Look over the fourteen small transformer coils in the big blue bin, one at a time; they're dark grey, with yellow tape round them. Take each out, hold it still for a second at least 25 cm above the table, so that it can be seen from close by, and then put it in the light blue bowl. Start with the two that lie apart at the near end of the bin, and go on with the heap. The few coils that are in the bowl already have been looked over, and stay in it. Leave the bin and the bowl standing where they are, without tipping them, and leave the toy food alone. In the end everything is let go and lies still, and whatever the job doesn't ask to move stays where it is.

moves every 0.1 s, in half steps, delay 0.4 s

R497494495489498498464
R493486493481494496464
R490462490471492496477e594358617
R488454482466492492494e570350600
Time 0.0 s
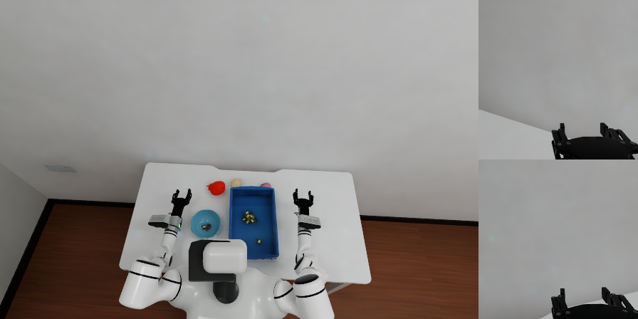C558 R582815404510505599598517489062e565762302 L434819405514506599592464489062e422767297

R476460473461490493500e543360577
R471468469464490493500
R469478465467492494500
R464486464465492495500
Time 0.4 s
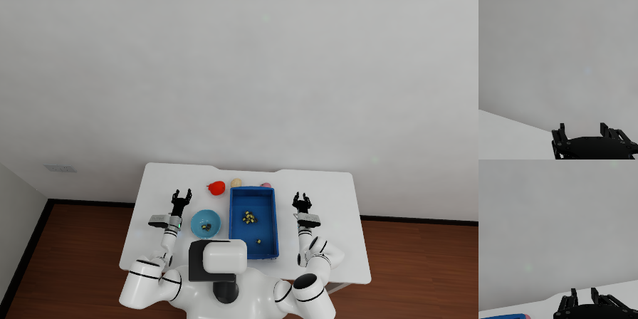C558 R579816400506522597599512491027e576746316 L434819405514506599592464489062e422767297

R464488464464490493500
R464488464464490493500
R462488463464490493500
R462488463465490495500
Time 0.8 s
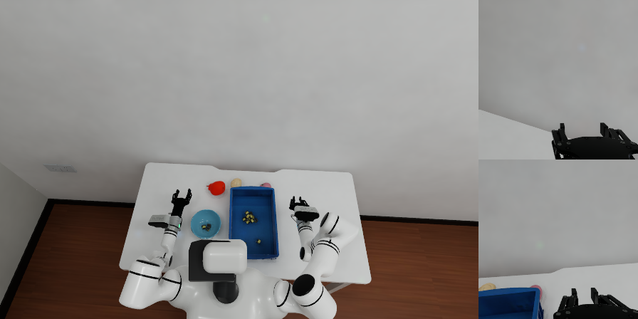C558 R572812392501548588600505496026e580722328 L434819405514506599592464489062e422767297

R462490463465490495500
R462490463464490493500
R458490463464490493500
R460492467467490494500
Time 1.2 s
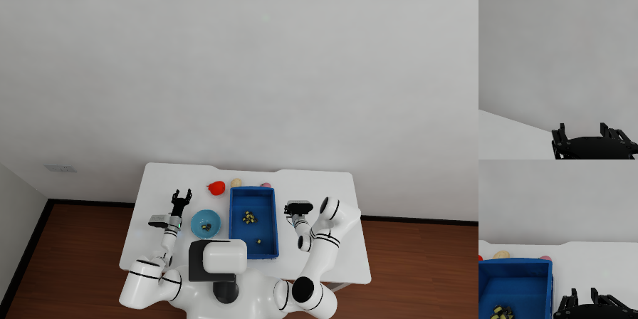C558 R564812382498570571600500502026e575703332 L434819405514506599592464489062e422767297

R473494482481492496500
R477496484483494497500
R480500477477494494500
R476496483478492496500
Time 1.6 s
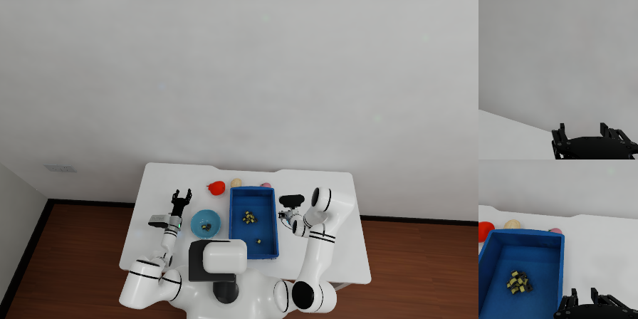C558 R556811373498587549600498509026e565687333 L434819405514506599592464489062e422767297

R486496493489494498500
R490500492486496497500
R491502487481496496500
R486498490481494496500
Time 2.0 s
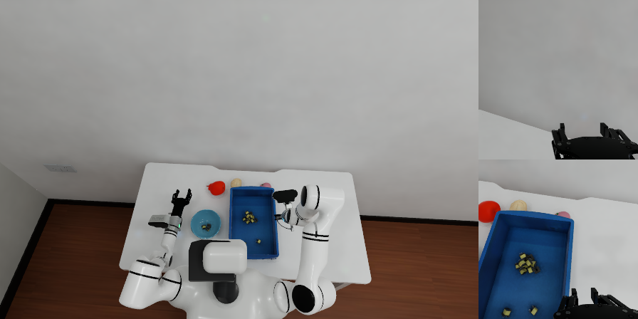C558 R551811368498594533599497515026e555680332 L434819405514506599592464489062e422767297

R490500490483494497500
R490500492484494499500
R490500490483496497500
R493500493488496496500
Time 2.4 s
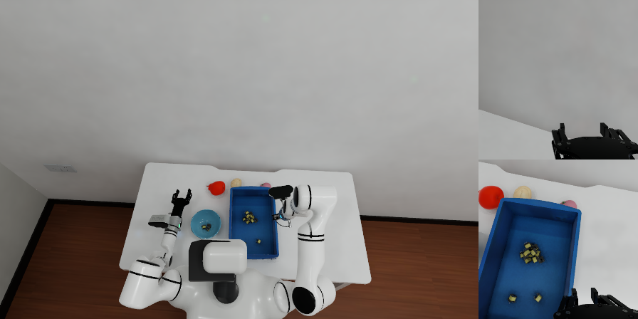C558 R550811366499597523598497518026e550678331 L434819405514506599592464489062e422767297

R494500495493496497500
hold
hold
hold
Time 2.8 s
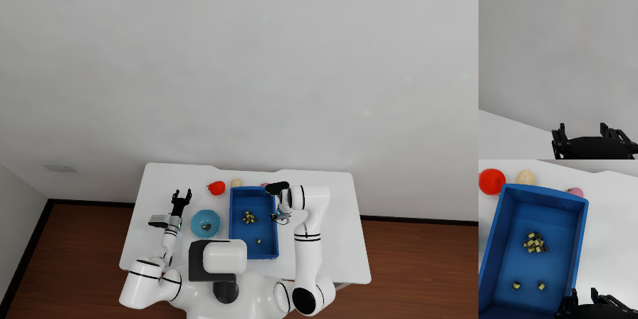C558 R548811364500599512598497521026e546679331 L434819405514506599592464489062e422767297

hold
R494510495500490500500
R486518490497480499500
R474532479494472499500
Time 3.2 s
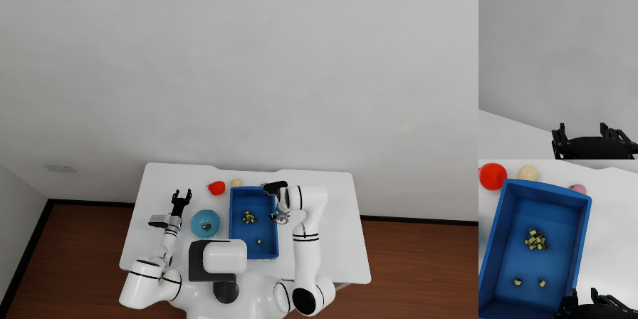C558 R547811364501600510597497522026e545680332 L434819405514506599592464489062e422767297

R467540476494466499500
R463550470494466499500
R463554470496468498500
R473538478497480499500
R474540479496478501500
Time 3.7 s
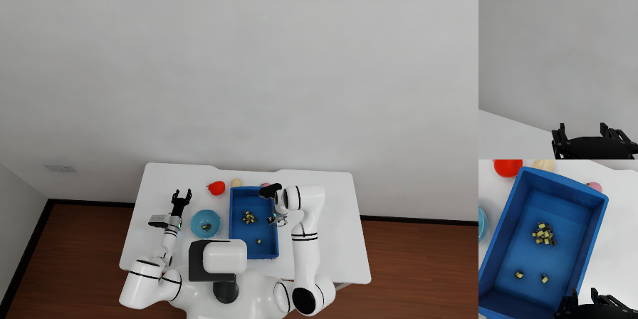C558 R542816361500600508591497541026e543683333 L434819405514506599592464489062e422767297

R470548481497472499500
R475540478497480499500
R480534482497480499500
R481534486497478499500
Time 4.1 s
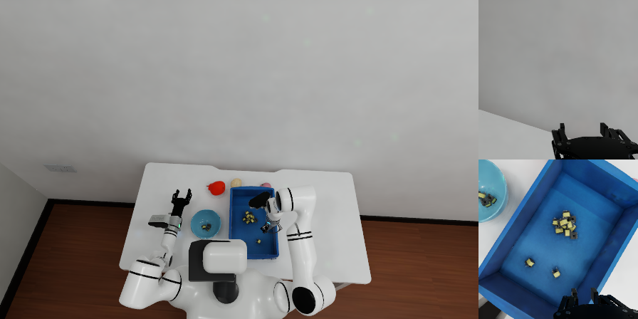C558 R536824357500600506582497558026e539690335 L434819405514506599592464489062e422767297

R482534484496480501500
R490520490497488499500
R493518493497486499500
R493520493497482499500
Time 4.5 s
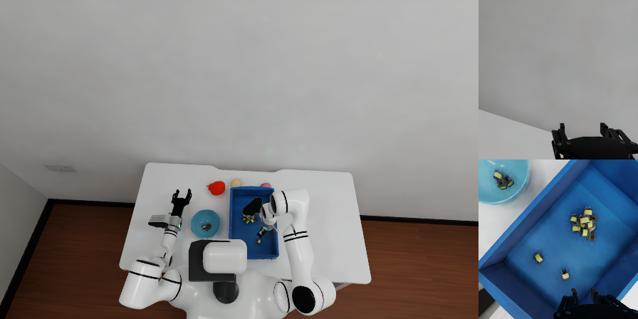C558 R532832354500600504571497570026e537696336 L434819405514506599592464489062e422767297

R493520490497484499500
R493516490497486499500
R494510495498492501500
R497510495498492501500
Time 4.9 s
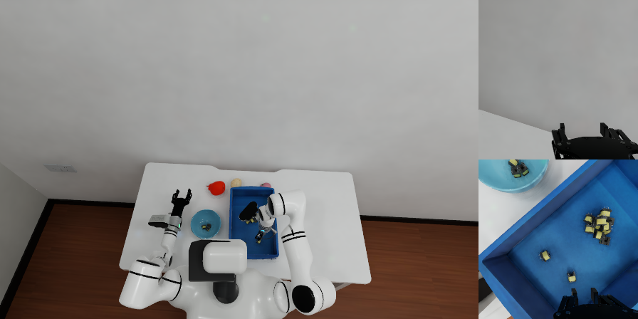C558 R530835353500600503563498577026e535700336 L434819405514506599592464489062e422767297

R498514497497488499500
R497516495497486499500
R498512494497492499500
R498506494
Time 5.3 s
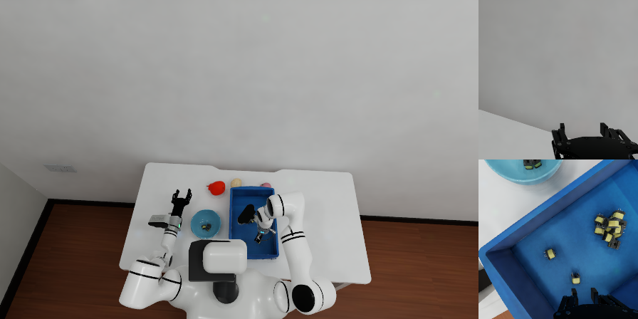C558 R529838352500600502556499583026e535703336 L434819405514506599592464489062e422767297

R498502497
hold
hold
R497520499500502500500
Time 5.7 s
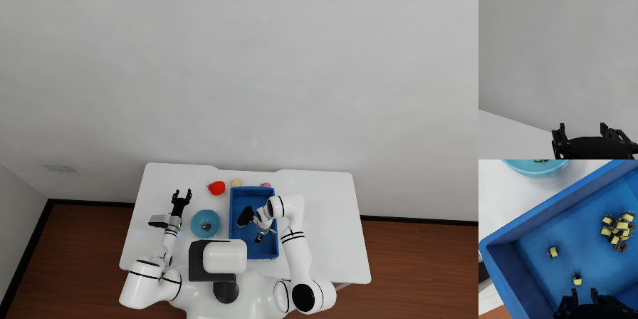C558 R529840352500600500550500586026e535706336 L434819405514506599592464489062e422767297

R494536502500506500500
R498528497
R499524496
R502528499
R502528496
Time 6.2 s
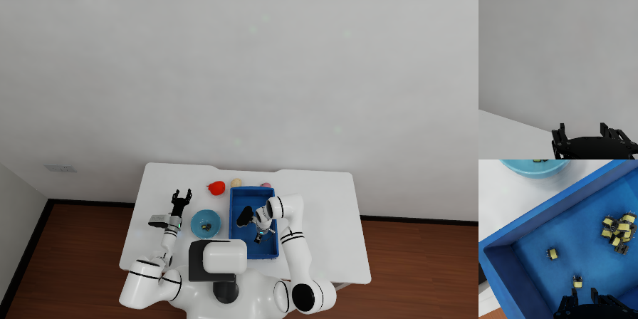C558 R528843352500600501551499586026e535708336 L434819405514506599592464489062e422767297

R504522495
R503512498
R502512499
R502514499
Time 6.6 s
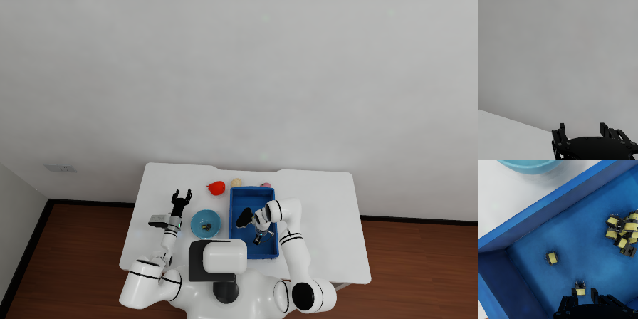C558 R528849352500600500552500585026e535714336 L434819405514506599592464489062e422767297

R503516498
R503516498
R502514499
R501508497500498500474
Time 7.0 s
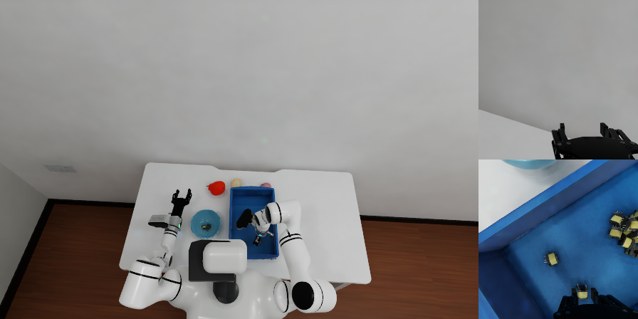C558 R528851352500600500552500585026e535717335 L434819405514506599592464489062e422767297

R503502498500498500474
R503500501500500500486
R501500502500502500488
R502500503500500500488
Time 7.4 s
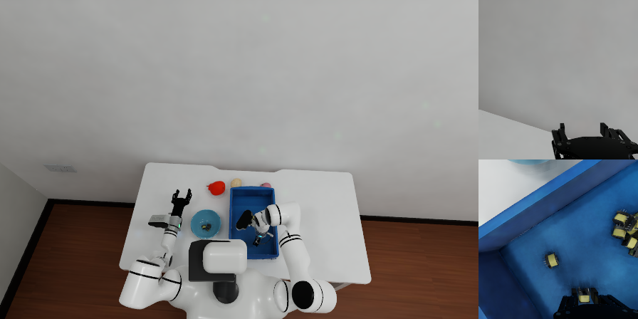C558 R528854352500600500552500585020e535719335 L434819405514506599592464489062e422767297

R503500501500500500488
hold
hold
hold
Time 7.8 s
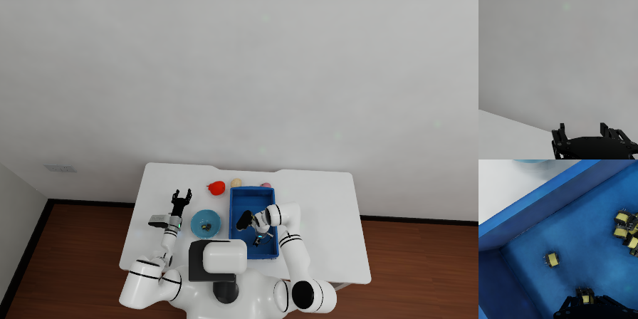C558 R528854352500600500552500586013e535720335 L434819405514506599592464489062e422767297

R498488501
R498476501
R495454506501502502490
R491440508
R484420516502512503490
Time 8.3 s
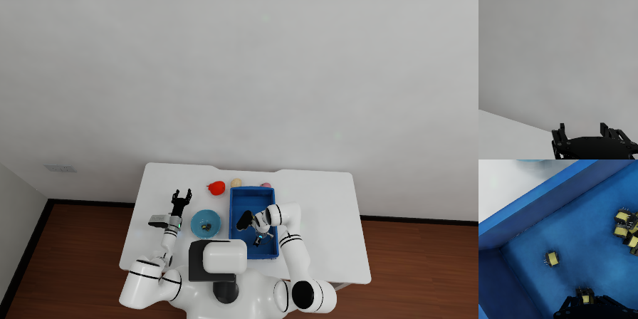C558 R528853351500600500552500585013e535719335 L434819405514506599592464489062e422767297

R475406520502520503490
R468400524504522502490
R464400525505522504490
R459404525503522505490
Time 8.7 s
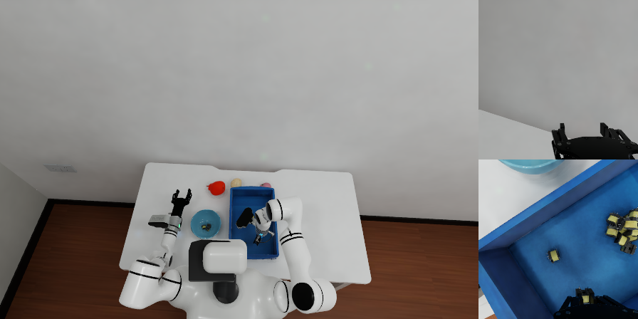C558 R528844351500600499554501584013e535709336 L434819405514506599592464489062e422767297

R456406528502522503490
R451408528502522503490
R448408531503520505490
R447410532503520505490
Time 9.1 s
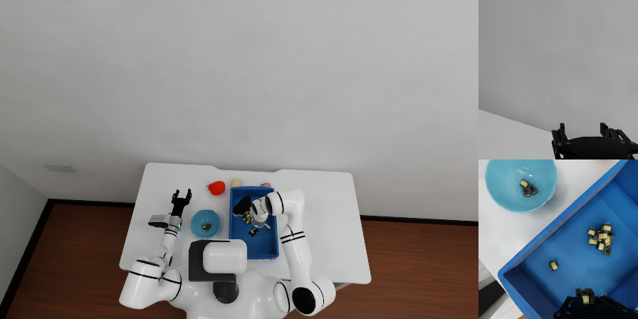C558 R522825355497600502568501573013e533692334 L434819405514506599592464489062e422767297

R444414531502522503490
R450428527504522502490
R457440522504520502490
R467454515502518503490
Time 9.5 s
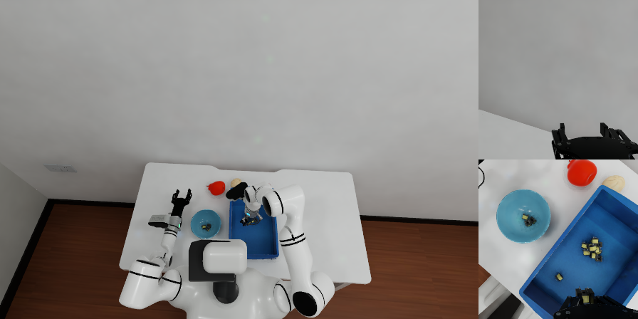C558 R512806361495600503579502561013e529680328 L434819405514506599592464489062e422767297

R471464515502518503490
R487480506501510502490
R494494502
hold
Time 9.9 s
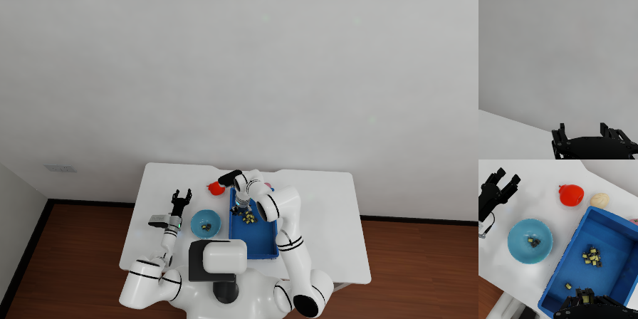C558 R503793366494600506588503547013e525675324 L434819405514506599592464489062e422767297

hold
hold
hold
hold
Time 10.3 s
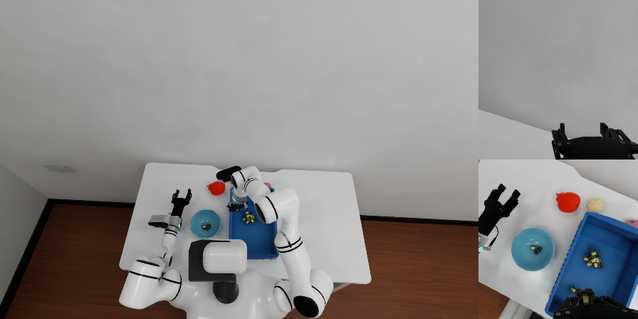C558 R501789367493599507591503541013e524674322 L434819405514506599592464489062e422767297

hold
hold
hold
hold
hold
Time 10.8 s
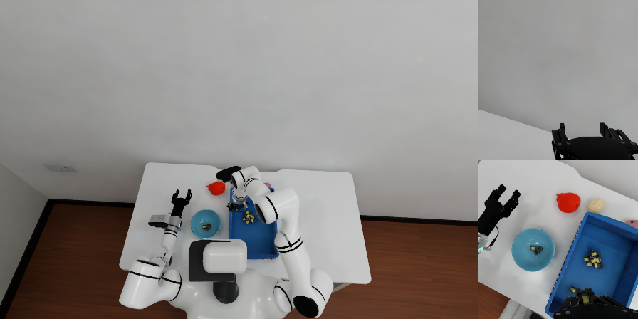C558 R500789367493599507591503541013e524674322 L434819405514506599592464489062e422767297

hold
hold
hold
hold
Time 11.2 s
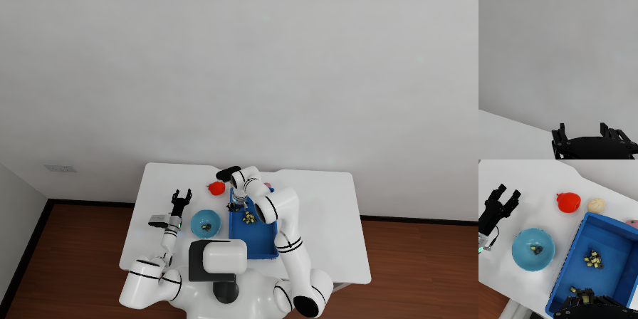C558 R500789367493599507591503541013e524674322 L434819405514506599592464489062e422767297

R491514501507488503490
R479528502512476507490
R467542501514472507490
R463554506514472507490
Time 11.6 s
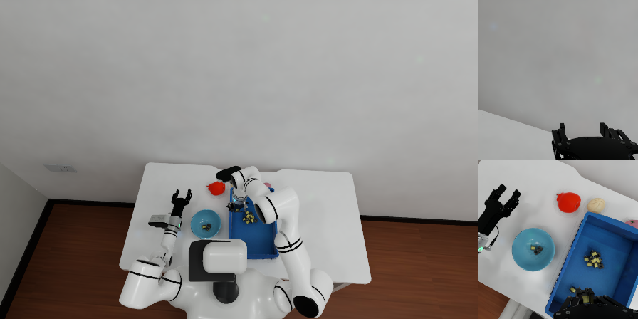C558 R500789367493599507591503541013e524674322 L434819405514506599592464489062e422767297

R474542498508482504490
R477544499507486503490
R466552504511480505490
R463560499511478505490
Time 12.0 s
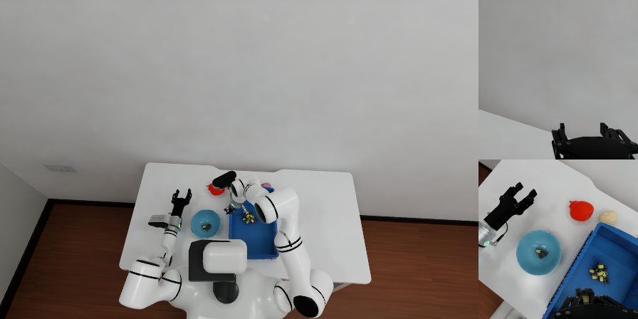C558 R495795368487598515582502557013e524675323 L434819405514506599592464489062e422767297

R464562498511478505490
R463564499511478505490
R466562499509480506490
R466562499509478506490
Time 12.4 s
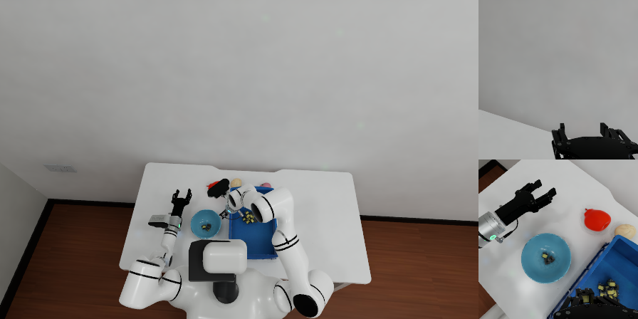C558 R488805369482596520574500568013e522682326 L434819405514506599592464489062e422767297

R464564500511478505490
R466564499509480506490
R467566498509480506490
R470568501509480506490
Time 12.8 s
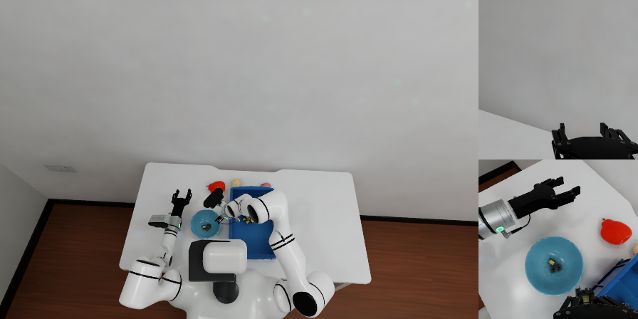C558 R481817370475594524561496579013e520693329 L434819405514506599592464489062e422767297

R469566497509478506490
R476558497509478506490
R482550498509480506490
R487542502508484504490
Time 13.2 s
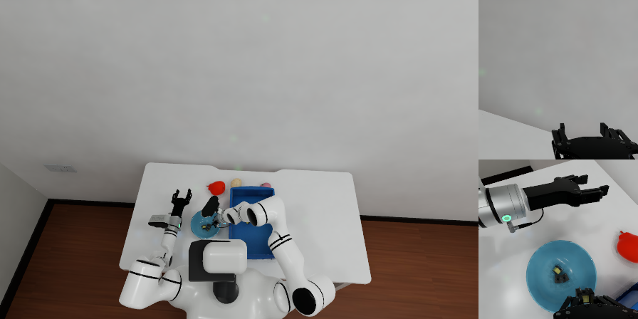C558 R473831371466590527546491588013e521709331 L434819405514506599592464489062e422767297

R493524497504494502490
R496520498
R494520502
R494522499
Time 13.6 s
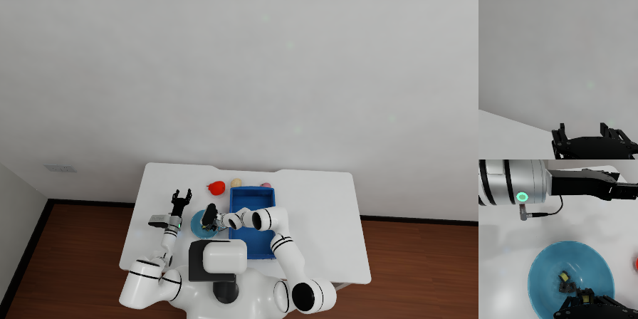C558 R468840372459587528532485594013e525722331 L434819405514506599592464489062e422767297

R495520496
R496512498
R498510497
R496512498
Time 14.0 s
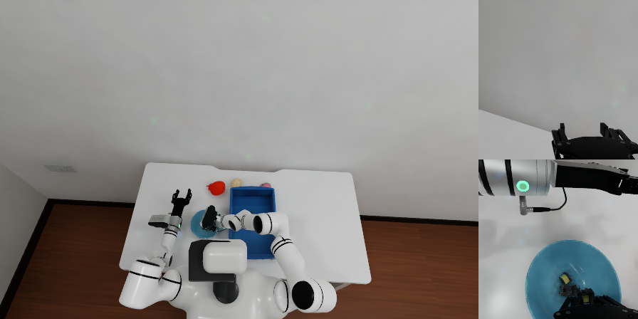C558 R467844373459586529532484593013e526727330 L434819405514506599592464489062e422767297

R496516498
R497514499
R501508497498500501514
R501502497498500501506
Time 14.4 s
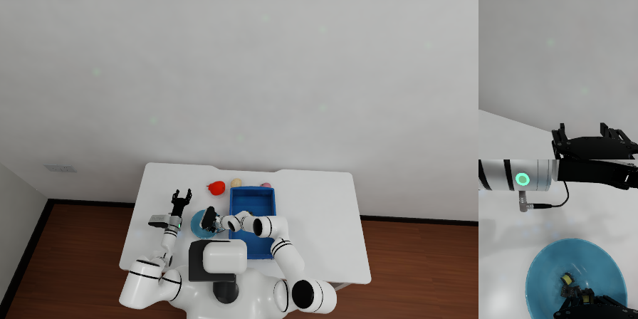C558 R466846373459586529532484593013e526731328 L434819405514506599592464489062e422767297

hold
hold
R502500503
hold
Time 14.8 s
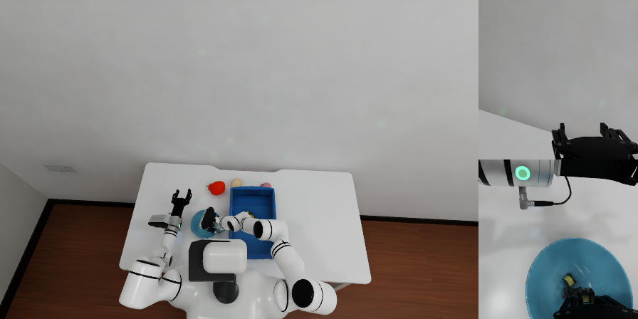C558 R466848372458586528532485594018e527734327 L434819405514506599592464489062e422767297

hold
hold
hold
R502492499
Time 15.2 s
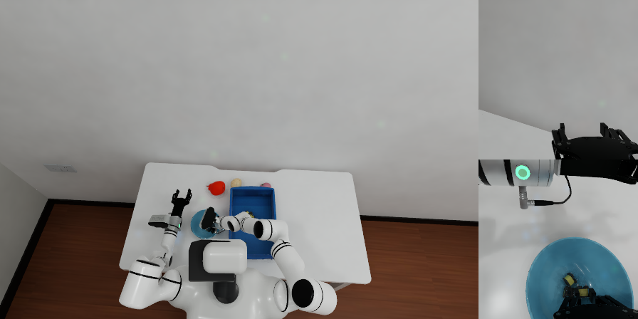C558 R466848372458586528532485594019e527734327 L434819405514506599592464489062e422767297

R505484497
R507472500
R510464500
R517458496503500501507
R523456494503500501507
R526458492499508498505
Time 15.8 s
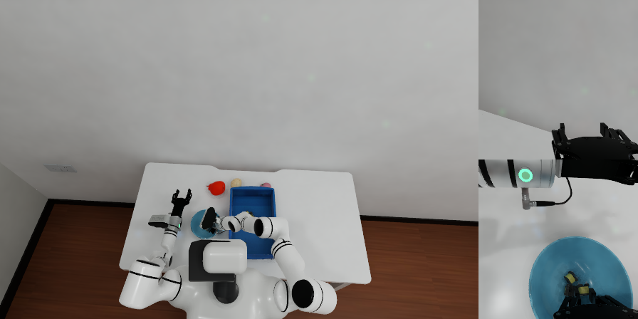C558 R467846371458587527532486594019e527731329 L434819405514506599592464489062e422767297

R529458492494518499500
R529462490492526498500
R534466486488534496500
R535470484488534496500
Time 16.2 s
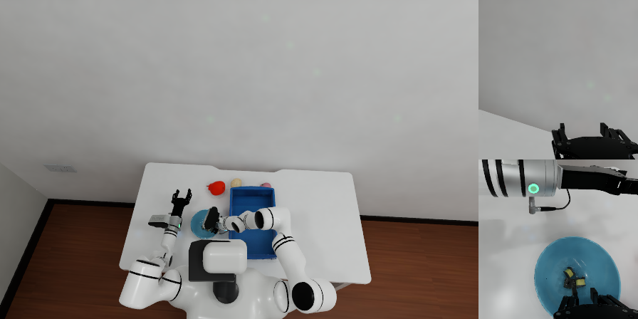C558 R472838368459587528535487593025e526718332 L434819405514506599592464489062e422767297

R536472485489534495500
R538478484489534495500
R538480481488534496500
R541486479488534496500
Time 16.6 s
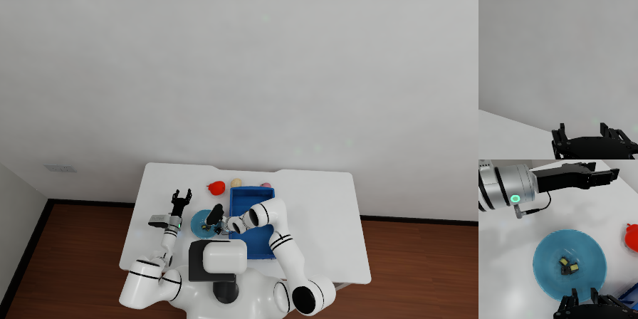C558 R478832365466590528553494585026e521708331 L434819405514506599592464489062e422767297

R543486481488534496500
R544492480488534496500
R544494480488536496500
R543500478488536496500
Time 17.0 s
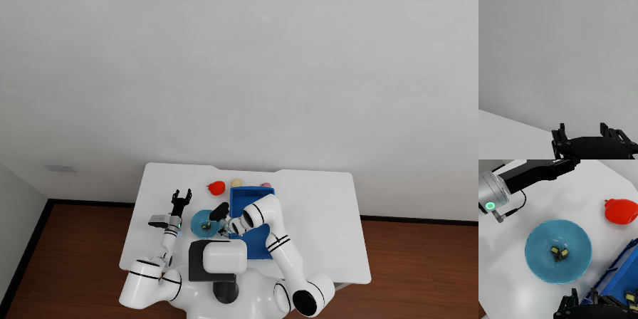C558 R487828360477594526575500566026e517699328 L434819405514506599592464489062e422767297

R541504479488534496500
R544510480488534496500
R541514479485534496500
R539522479485536496500
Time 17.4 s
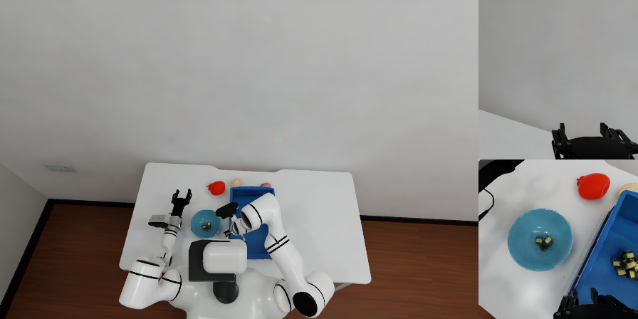C558 R496828355485596522590503544026e515695326 L434819405514506599592464489062e422767297

R534528479488532496500
R521522485492520498500
R515522490492520498500
R514524493491524497500
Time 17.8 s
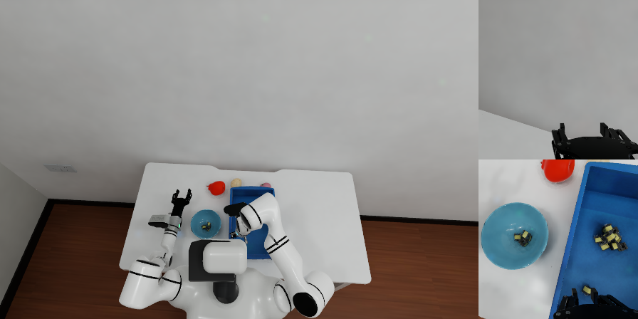C558 R504830352492598516597504522026e515696326 L434819405514506599592464489062e422767297

R512524489491520497500
R507514493496510498500
R504512495494512499500
R505514497493518497500
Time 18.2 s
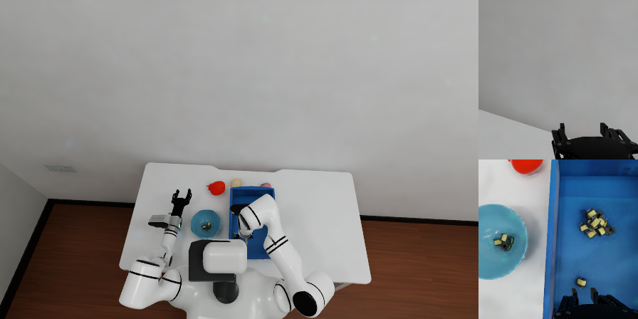C558 R508835349496599509600504501026e514700327 L434819405514506599592464489062e422767297

R505516497492520498500
R503512493493514497500
R503512498493514497500
R501516497493516497500
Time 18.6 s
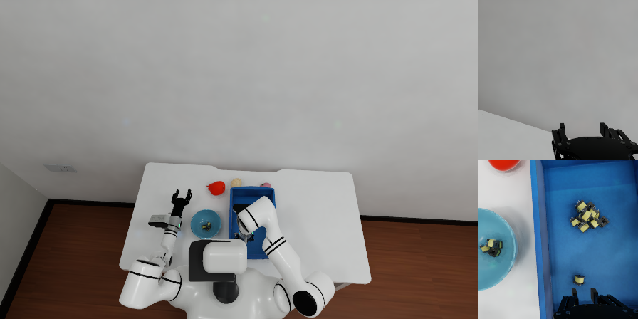C558 R509837348498600506600503492026e513703326 L434819405514506599592464489062e422767297

R501512497497510499500
R500506493e506504505
hold
R501500504
